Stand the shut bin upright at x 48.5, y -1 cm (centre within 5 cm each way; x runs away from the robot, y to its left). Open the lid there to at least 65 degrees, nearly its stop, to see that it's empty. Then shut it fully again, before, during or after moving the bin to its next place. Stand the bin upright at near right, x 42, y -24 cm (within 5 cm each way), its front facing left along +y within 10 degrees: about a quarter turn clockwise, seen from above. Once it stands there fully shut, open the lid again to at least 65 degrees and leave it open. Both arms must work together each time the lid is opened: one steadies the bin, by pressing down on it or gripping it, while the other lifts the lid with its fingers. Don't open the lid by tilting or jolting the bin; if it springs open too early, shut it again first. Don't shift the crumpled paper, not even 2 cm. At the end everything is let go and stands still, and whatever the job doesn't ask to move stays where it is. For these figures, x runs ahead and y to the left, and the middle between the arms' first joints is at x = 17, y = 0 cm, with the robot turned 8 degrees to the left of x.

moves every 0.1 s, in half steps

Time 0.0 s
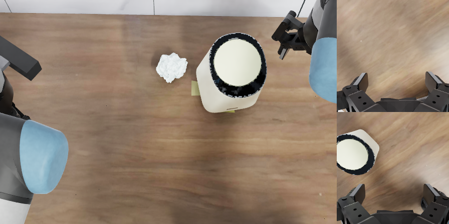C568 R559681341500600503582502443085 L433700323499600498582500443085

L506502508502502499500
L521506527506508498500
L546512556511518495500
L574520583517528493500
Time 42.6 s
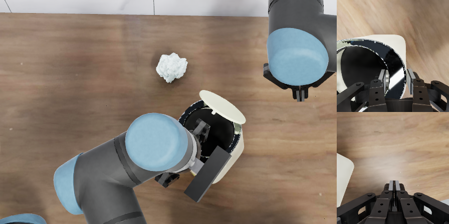C568 R563709343524594477596474496001 L514723316521596521439529427031

L573504493495560503490
L576504494497562502490
L577504495497562499490
L575506497499562496490
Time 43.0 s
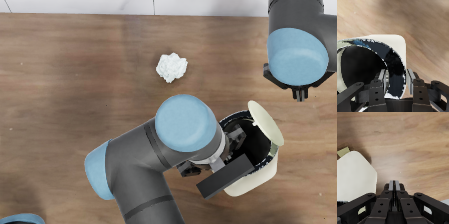C568 R563709343524594477596474496001 L525723315525596512417528451031

L573506496499560496490
L568506497500556493490
L564506497501550494490
L553508500500544493490
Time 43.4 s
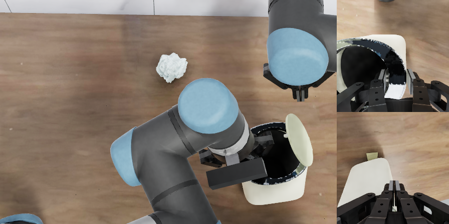C568 R563709343524594477596474496001 L539724315532595501406532486031

L545508498501538494490
L533506499501528494490
L522504500501516497490
L510502500500506500490
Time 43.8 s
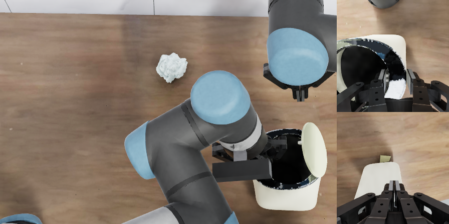C568 R563709343524594477596474496001 L544725315534594496406534501031

hold
hold
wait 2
L500510500
L500518500
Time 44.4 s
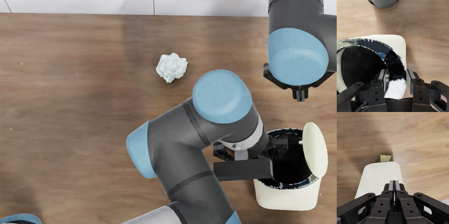C568 R563709343524594477596474496001 L545725315534594496406534501031

L500522500
L499520498
L499514498
L499512498
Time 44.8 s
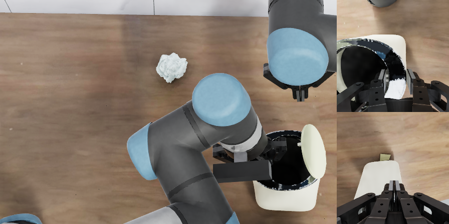C568 R563709343524594477596474496001 L545728315534594496406534501031

L499510498
L497510499
L497508499500502500514
L499506498500502500507
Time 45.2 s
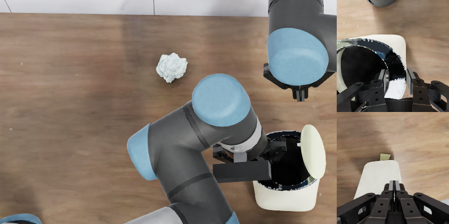C568 R563709343524594477596474496001 L545728315534594496406534502033

L498506497500500500520
L496506498500500500515
L496504498500500500511
L499498498
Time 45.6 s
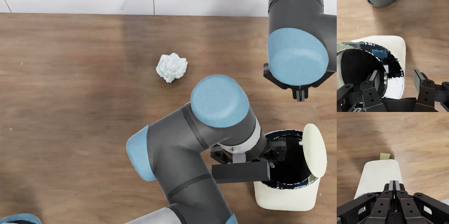C568 R563709343524594477596474496001 L545729315534594496406534502051

L496486501
L493474500
L489466502500502500500
L490464500
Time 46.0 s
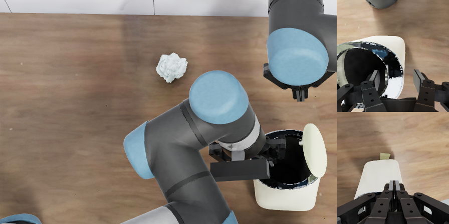C568 R563709343524594477596474496001 L544725315534594496406534502051

L489464502500504500500
L493476500
L497488502
hold
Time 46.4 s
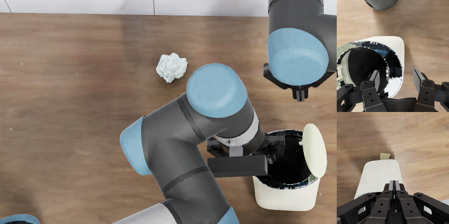C568 R563709343524594477596474496001 L542722315534594495406534504051

hold
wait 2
R499502498 L501486502500500490534
R499504496498500501499 L502474503500500483534
R500506493 L502466503501498477533
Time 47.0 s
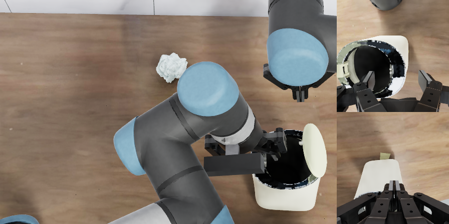C568 R563709342524594476597474496001 L543719316540592495409540504072

R499508491 L502468503502498479519
R499508491499500503499 L501470502501498477507
R497508492 L501470502501500477500
R498508494498500504499 L501470502501500477500
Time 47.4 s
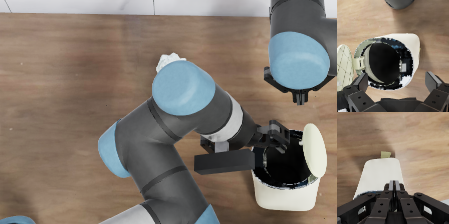C568 R563710341523594476597475496001 L544713316553585497415553504085

R497510492 L501470502501500477500
R499510491 L507476503501498480500
R499510491497500502499 L513480501500498483500
R500510493 L522486500499500488500
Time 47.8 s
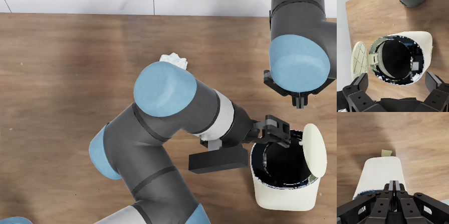C568 R563711340522594475597476496001 L545707316563578498422563504085

R500510493498500504499 L525490497499500491500
R497510492 L528492498499500491500
R497508492 L529492500499500491500
R497510492497502502499 L530492498499500491500
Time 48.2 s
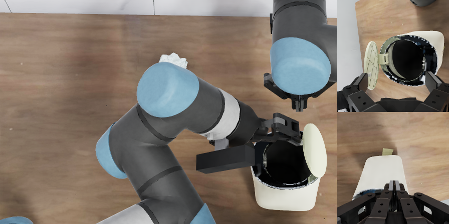C568 R563712339521594474597478497001 L550705316567574497426567504085

R500510493 L530492498499500491500
R499510491 L532490497499500491500
R499508491499500503499 L530490498499500491500
R497508492 L527504496498500494500
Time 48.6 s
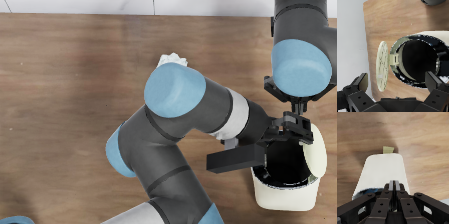C568 R563713337520594473598478496001 L555703316571571497430571503085

R498510494 L522518497
R498510494498500504499 L515528497
R499510491 L513530498499500503500
R499510491 L496526498500500507500
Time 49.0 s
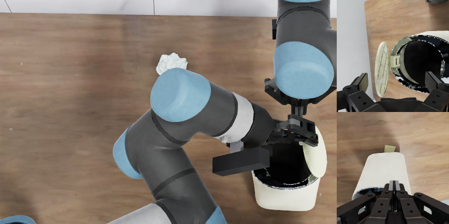C568 R563714336518595473598481496001 L558707316572570497430572503085

R499510491 L484526499501500509500
R500508493498500501499 L473522499500500510500
R499508491498500504499 L471522500500500510500
R499510491 L471522500501500512500
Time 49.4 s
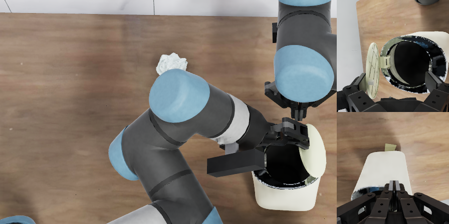C568 R563715335517595472598482496001 L554710316568574497426568503085

R499510491 L471522500501500512500
R497510492498502501499 L471522500500500514500
R497508492 L471522500500500514500
R499510491498502504499 L471522500499498516500
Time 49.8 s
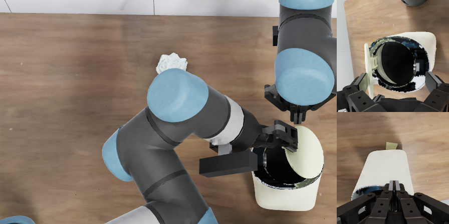C568 R563717334516595471598482496001 L549714316561579497421561503085

R499510491 L474522501496494515500
R499510491 L476524500490490517500
R499510491497500502499 L477524499487486516500
R502512496 L477524499484484516500
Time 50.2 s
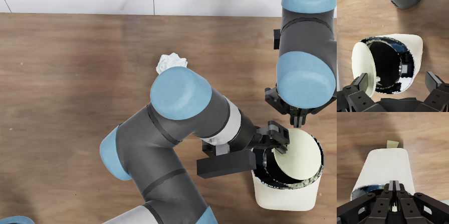C568 R563718333514595470599484496001 L544718316553584496415553495085

R503512501 L480524499486484515500
R504510502 L487516502490490510500
R500508500 L490516500488486511500
R499508498 L493518500485482513500
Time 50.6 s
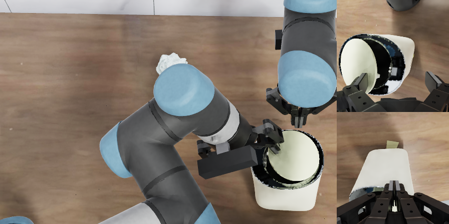C568 R563718333514594470599484496001 L542720316549587493413548486085

R499508498 L492520498484480516500
R499506498 L493518500487482514500
R499506498 L493516500487484514500
R498506497 L494516502487484514500
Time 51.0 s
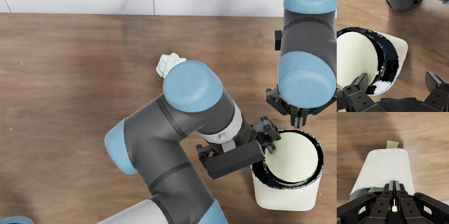C568 R563719333514594470599484496001 L540724316541591490412537470085

R498506497 L496512501488486511500
R499504498 L494512502491486508500
L494510502493488507500
L494510502493488507500
